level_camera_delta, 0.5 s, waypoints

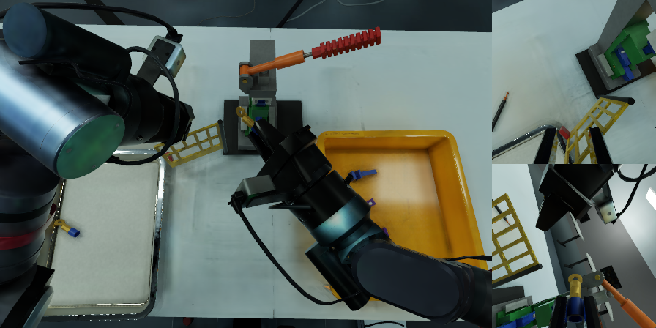R 24 389 169, -63 3 78, 31 -90 29, 15. L -123 409 209, 18 89 41, 91 0 -41, 31. Camera 612, 1 96 29, 100 -1 0

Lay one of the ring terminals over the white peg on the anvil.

R504539507466528540485 L501500500500500500501
